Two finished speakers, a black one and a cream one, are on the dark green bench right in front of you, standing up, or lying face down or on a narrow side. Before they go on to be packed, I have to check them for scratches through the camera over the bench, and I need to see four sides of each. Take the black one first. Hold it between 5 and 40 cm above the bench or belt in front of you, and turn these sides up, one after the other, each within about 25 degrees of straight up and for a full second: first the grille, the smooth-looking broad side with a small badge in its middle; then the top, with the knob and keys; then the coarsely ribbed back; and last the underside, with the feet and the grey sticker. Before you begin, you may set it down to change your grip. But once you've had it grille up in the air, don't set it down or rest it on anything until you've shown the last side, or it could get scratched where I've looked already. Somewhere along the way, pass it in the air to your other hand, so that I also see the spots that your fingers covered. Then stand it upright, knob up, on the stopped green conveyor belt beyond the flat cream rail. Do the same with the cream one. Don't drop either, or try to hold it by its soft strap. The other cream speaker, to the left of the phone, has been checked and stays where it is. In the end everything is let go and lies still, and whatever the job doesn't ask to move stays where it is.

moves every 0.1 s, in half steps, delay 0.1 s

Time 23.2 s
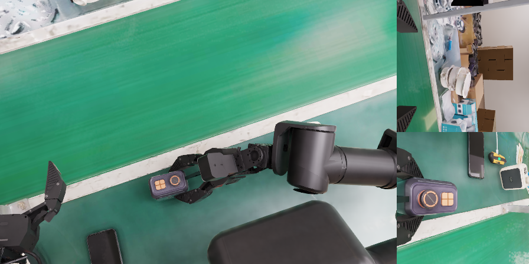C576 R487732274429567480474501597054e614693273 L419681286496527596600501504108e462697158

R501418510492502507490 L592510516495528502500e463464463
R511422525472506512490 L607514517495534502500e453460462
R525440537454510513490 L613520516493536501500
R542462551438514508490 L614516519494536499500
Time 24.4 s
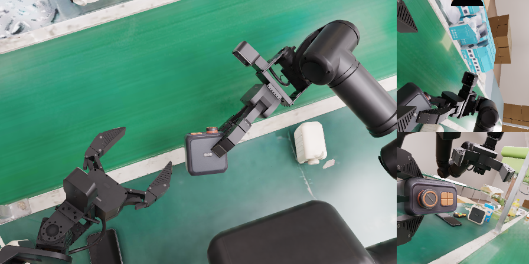C576 R510706291435505425484597520054e605685289 L485687293559539571577501436108e430689169

R515494527475490483490e482438561 L548494497499516502500e460486537
R509494517489496491490 L522500498499508502500
R501498507 L507500499
R499494502
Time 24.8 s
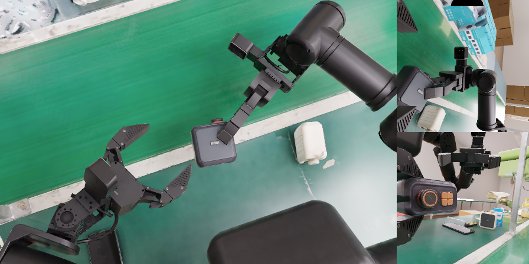C576 R512706294438502421492599509054e602677298 L491686293563539567572502430108e424688176

R499494502
R499494502
R499496502
R499496502
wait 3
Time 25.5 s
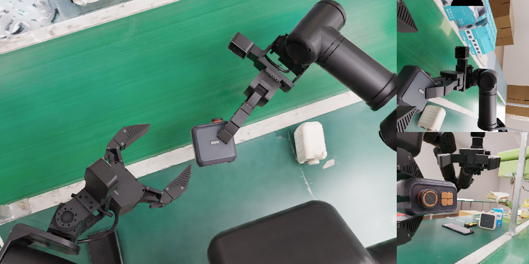C576 R512706294438502422491599509054e603677298 L491686293563540566572502430108e424688176

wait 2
R499496506511500509490
R499494511524500514490
R498488520548500525490
R497484526567498536490
R498478531576492541490e558476491
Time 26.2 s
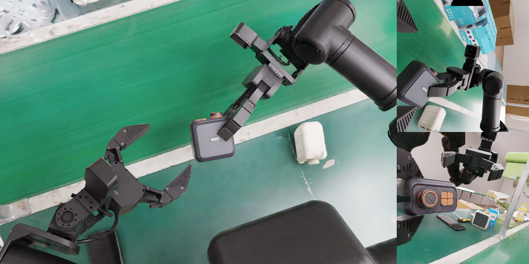C576 R511703299437516424473588540054e609675297 L491686293563540566572502430108e424688176

R499480530580486541490e551474492
R498480531582480538490
R498478529580476537490
R497478530578470533490
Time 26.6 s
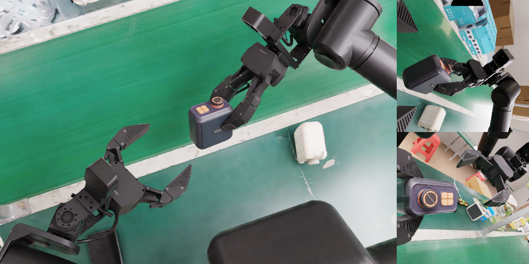C576 R510699305438538431449547572054e617671296 L491686293563540566572502430108e424688176

R497478530574468528490
R496484523554476519490
R498490515533482512490
R499498506516492504490
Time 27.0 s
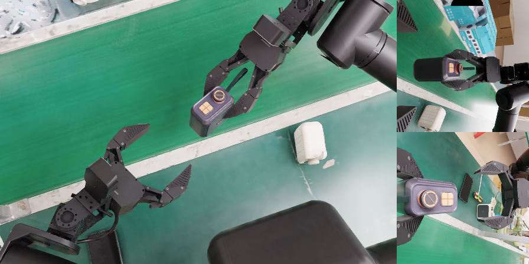C576 R510695311443557441428500570054e618668297 L491686293563540566572502430108e424688176

R496500502
hold
hold
R499504502
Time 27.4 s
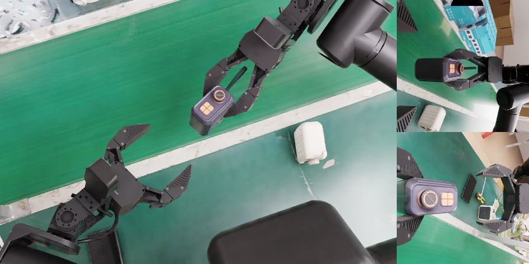C576 R509694311442558442428498569054e618668297 L491686293563540566572502430108e424688176

R499504502
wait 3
L508504507
L514508515
L529518530
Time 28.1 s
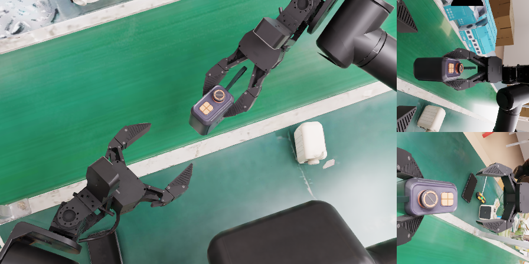C576 R509695311442558442428498570054e618668297 L493687294563540566572501430108e424689179

L541524542
L548524541501502498491
L545522539501502498491
L539518533501502498481e504514546
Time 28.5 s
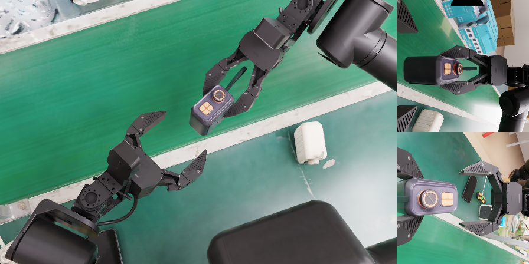C576 R509695311442558442428498570054e618668297 L500692301563540567572502431105e424692187

L532516529500500500485e504512541
L522510522500500500479
L515504513500502500485
L507502508500500500460
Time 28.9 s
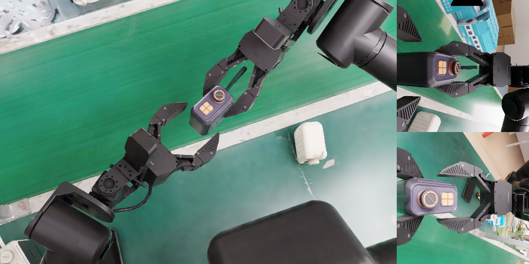C576 R509695311442558442428498570054e618668297 L505695307564540566572501430083e425695194

L502500504501500498460
L499498502501500498460
L500500500500500500460
L500498500500500500460
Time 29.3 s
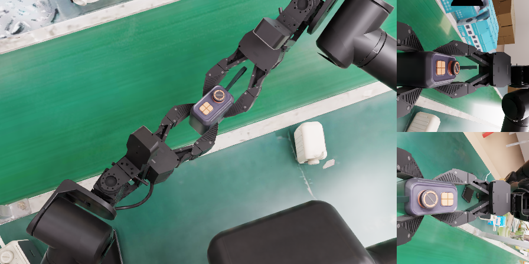C576 R509695311442558442428498570054e618668297 L506695307564539566572501430054e426695195

L500498500500500500460
hold
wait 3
R500498500500500500540
R500498500500500500540
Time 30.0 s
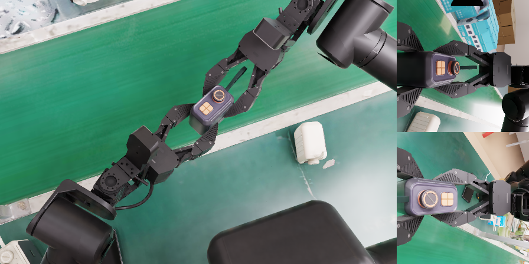C576 R509695311442558442428498570057e618668297 L506695307564540566572501430054e426695195

R502498501500500500540
R501498503500500500533
R508492509500500500519
R516486516500500500510
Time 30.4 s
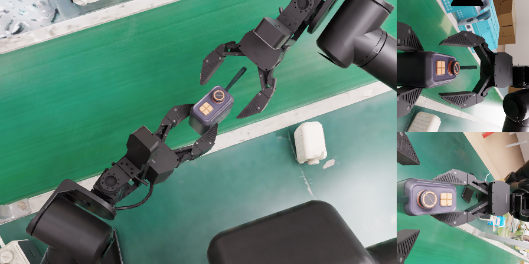C576 R510694311443558442428498569101e618667297 L506695307564540566572501430054e426695195

R532468537e513470510
R548452550e516460512
R553446560
R550448558
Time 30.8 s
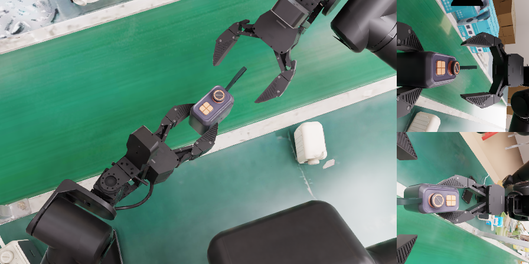C576 R518686319443558442428498569108e621662299 L506695307564540566572501430054e425695195

R537460544 L500498504510504506490
R524472530 L499498506521508512490
R513488514e508476507 L499506511540516527490
R503496506e509474505 L501506514558520540490
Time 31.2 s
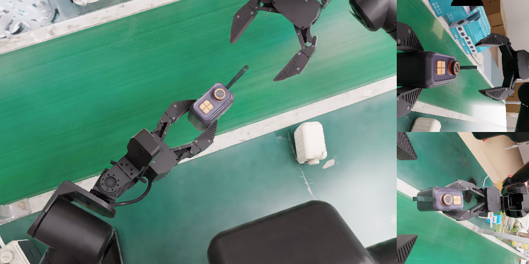C576 R524680325442558442428498569108e621659300 L505693309564535569568516429054e423692195

R502502504 L504510514565522548490
L503510515570522551490
L498508520571516554490
L494508522572512555490
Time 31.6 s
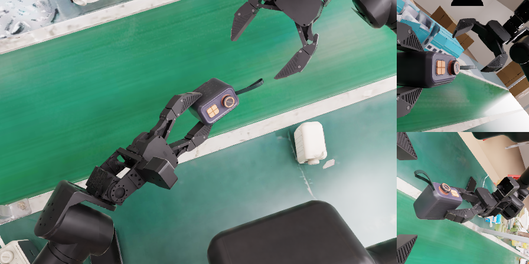C576 R524679326442558442428498569108e622655300 L505692314564519575537578449054e416686195

Re506482501 L497504521569510553490
Re508478502 L494506522565504551490
L497502517546502536490e505508507
L500504509528500523490e508508502
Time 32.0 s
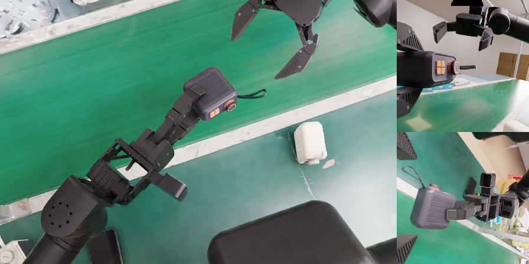C576 R524679326442558442428498569108e623654301 L505692318564505577503599490054e415685198

L496498507515498511490
hold
hold
hold
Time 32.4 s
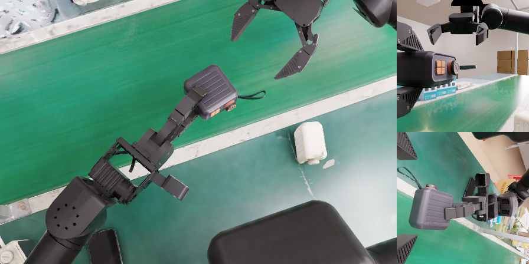C576 R524680326443558442428498569108e623653301 L505692319563503578499600497054e416686198

hold
hold
hold
hold
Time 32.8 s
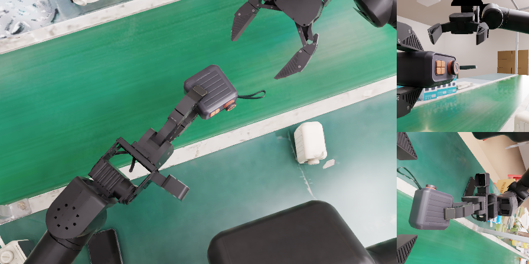C576 R524679326442558442428498569108e623653301 L504692319563503578499600497054e416686199

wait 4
L501500503511500509490
L502500505521500519490
L503496511539498536490
L504492514557496549490
L508490514563492554490
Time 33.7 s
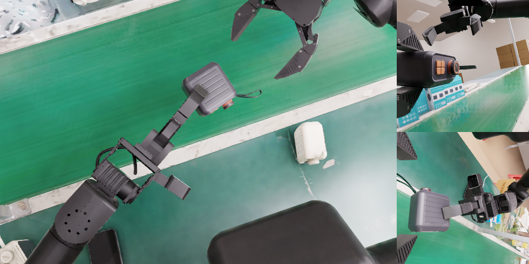C576 R524679326442558442428498569108e623653301 L504692321561496579472593526054e416687199

L507494516562490556490
L508492514562488556490
L507494516561484558490
L508494514559482554490
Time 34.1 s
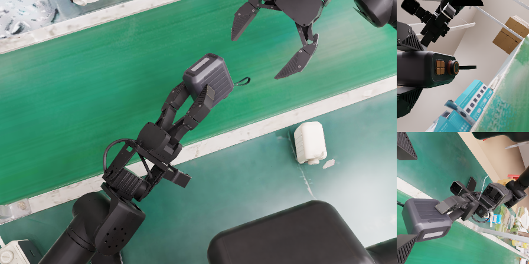C576 R524679326442558442428498569108e623653301 L505690325558484580434549557054e420691200

L505498515555482552490e537534503
L503500511539486536490e531526502
L499498511523488520490
L499496506511494509490
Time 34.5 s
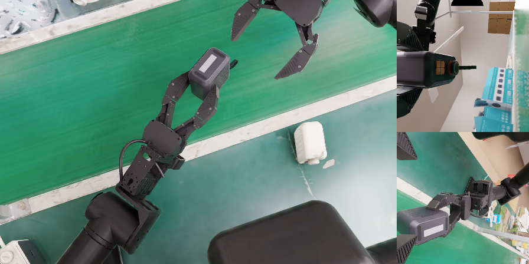C576 R524679326442558442428498569108e623653301 L505690327555476580419509558054e425695201

hold
L499496502
L499496502
L500494500
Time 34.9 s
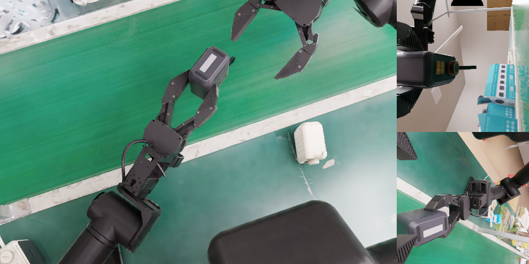C576 R524679326442558442428498569108e623653301 L505690327555476580419508558054e426696201

L500496500
hold
hold
hold
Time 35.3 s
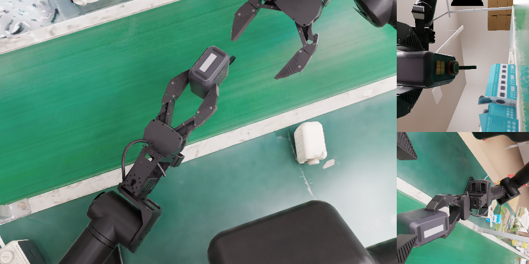C576 R524679326442558442428498569108e623653301 L505690327555476580419508558054e426696201

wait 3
L501506503491504492490
L502510505480508482490
L503520511462514462490
L504528514446520446490
L505530515437522441490
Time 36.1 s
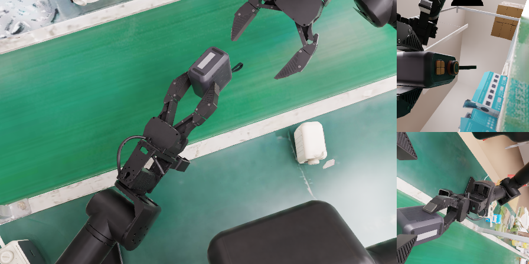C576 R524679326442558442428498569108e623653301 L506693329557481580429539559054e426695202

L504530518433520439490
L504530518433516436490
L504532518430512437490
L504536518427510438490
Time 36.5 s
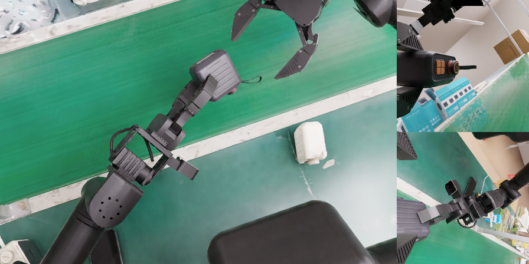C576 R524679326442558442428498569108e623653301 L508702332562496578474593525054e426696208

L503534520428508436490
L503536520425504437490
L503538520423502438490
L505538519422496435490e550530510
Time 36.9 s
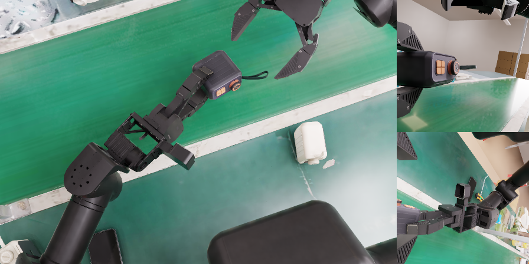C576 R524679326442558442428498569108e623653301 L510709335566509574522592469054e432699212

L505538519419492436490e556532502
L507540516416490436490
L505538516418486437490
L505536515429484446490
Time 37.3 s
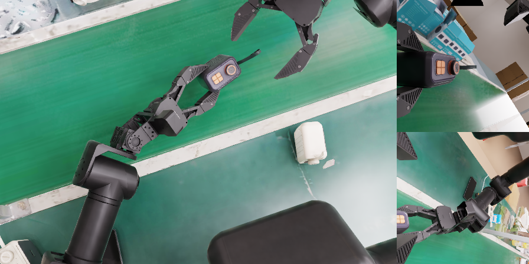C576 R524679326442558442428498569108e623653301 L510719340568523569559538429054e442704214

L506538513438484456490
L502544508461490471490
L502548504483496486490
L499546502492498493490
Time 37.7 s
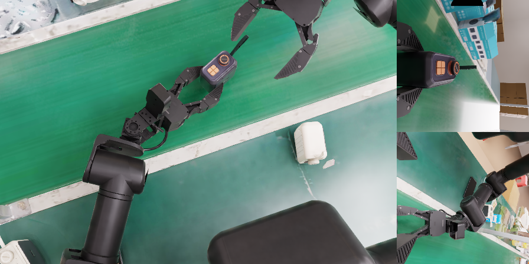C576 R524679326442558442428498569108e623653301 L511729341569530566569501428054e448707215

L500528500
L503510499
L504500498
L503494499
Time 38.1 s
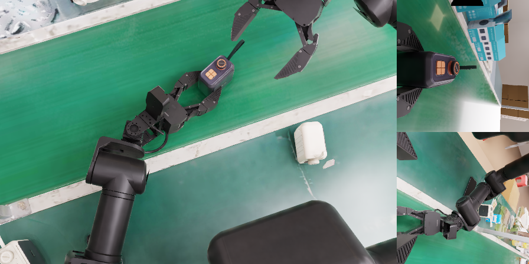C576 R524679326442558442428498569108e623653301 L511733342569530566570499428054e450707216

L503496499
L503496499
L503496499
L503496499
hold
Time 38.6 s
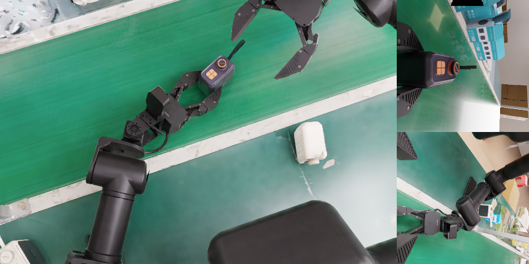C576 R524679326442558442428498569108e623653301 L511733342569530566569499428054e450707216

L500504500
L500510500
L500514500
L500512500
